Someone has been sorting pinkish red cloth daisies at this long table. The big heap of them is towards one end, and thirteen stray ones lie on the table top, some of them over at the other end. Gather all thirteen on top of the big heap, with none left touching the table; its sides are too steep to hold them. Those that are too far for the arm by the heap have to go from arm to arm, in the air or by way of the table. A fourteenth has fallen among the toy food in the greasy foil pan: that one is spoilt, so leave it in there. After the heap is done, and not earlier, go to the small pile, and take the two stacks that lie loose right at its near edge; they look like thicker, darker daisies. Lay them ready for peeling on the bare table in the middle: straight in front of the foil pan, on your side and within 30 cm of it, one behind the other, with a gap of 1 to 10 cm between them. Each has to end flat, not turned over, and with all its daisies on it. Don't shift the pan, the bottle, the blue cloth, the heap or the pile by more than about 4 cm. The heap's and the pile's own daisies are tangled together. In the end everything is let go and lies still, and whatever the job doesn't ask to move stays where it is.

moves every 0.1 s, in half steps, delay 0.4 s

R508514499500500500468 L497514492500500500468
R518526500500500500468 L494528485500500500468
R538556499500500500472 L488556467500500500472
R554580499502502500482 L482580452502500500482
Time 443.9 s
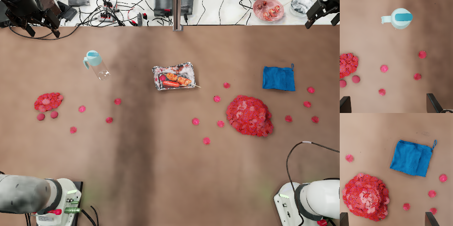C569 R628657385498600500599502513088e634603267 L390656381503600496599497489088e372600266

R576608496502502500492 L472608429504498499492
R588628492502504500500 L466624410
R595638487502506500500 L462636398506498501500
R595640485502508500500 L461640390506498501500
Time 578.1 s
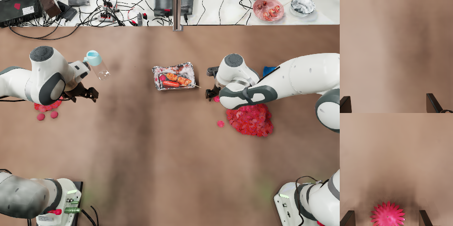C569 R559771371500600500599500513076e614627302 L401728351500600500600500498087e371599253

R503498496498500500460
R503498496498500500460
R501498496498500500460
R502498498498500500460
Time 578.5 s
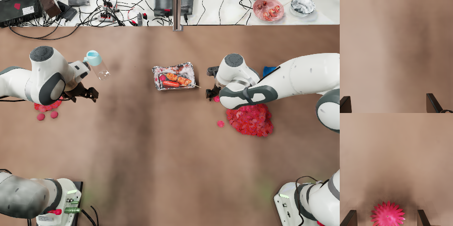C569 R559771371500600500599500513067e614627302 L401728351500600500600500498087e371599253

R502484498500500500463
R504468497500500500463
R517440488500500500463
R531416476
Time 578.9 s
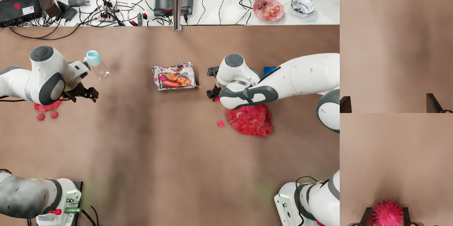C569 R559771370500600500599500513037e614626301 L401728351500600500600500498087e371599253

R557406456
R579406441
R599422426
R610436417
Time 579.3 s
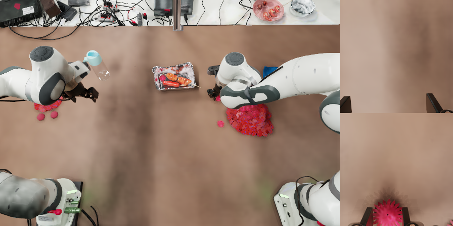C569 R560767370501600500599499513037e615623299 L401728351500600500600500498087e371599253

R615454412
R613464412
R597486427503496504490
R581504439505494505490
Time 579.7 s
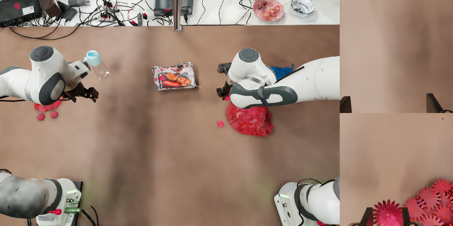C569 R571754363501600500599499511037e621614288 L401728351500600500600500498087e371599253

R550518463505494505490
R526528482507494505490
R508524501507496505490
R500520512507494505490
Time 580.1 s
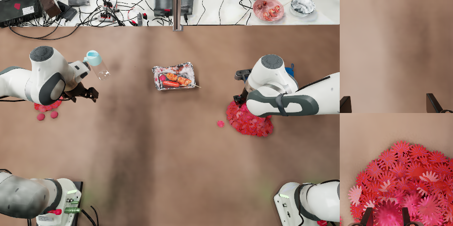C569 R590751349503600497599498511037e625606274 L401728351500600500600500498087e371599253

R496512519505494505490
R495508523505494505490
R493506523505494505490
R493506523505494505490
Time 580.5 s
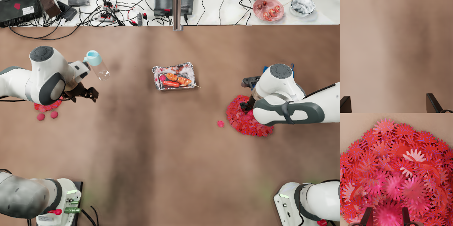C569 R594754344502600497599498511037e626604271 L401728351500600500600500498087e371599253

R493506523505494505490
R493506523505494505490
R494508519503496504490
R496508513
R495506511
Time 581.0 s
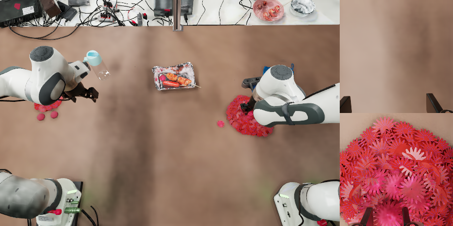C569 R594754344502600498599498511037e626605271 L401728351500600500600500498087e371599253

R495502509
R495498509
R497498504
hold
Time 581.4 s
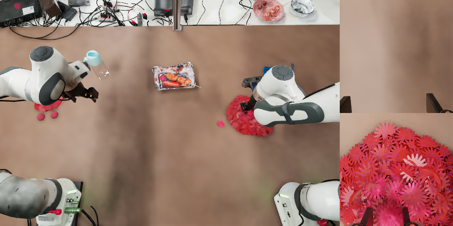C569 R594755346500600499599500513037e627605272 L401728351500600500600500498087e371599253

hold
hold
R502498498
hold
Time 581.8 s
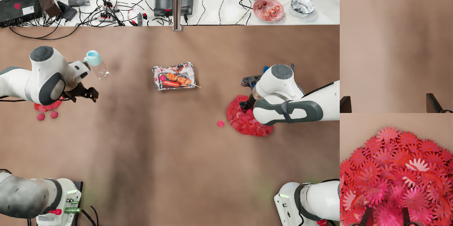C569 R593755347500600500599500514037e627605273 L401728351500600500600500498087e371599253

R502498498
R502498498
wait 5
R500498498502500500517
R500496498502500500517
R497482496502500500517
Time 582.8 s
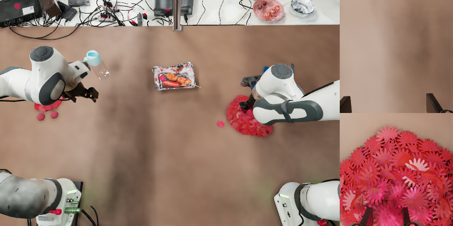C569 R593755347500600499599500514037e627605274 L401728351500600500600500498087e371599253

R494468497502500500510
R472460488500506500500
R451456478500510500500
R429470469500528500522
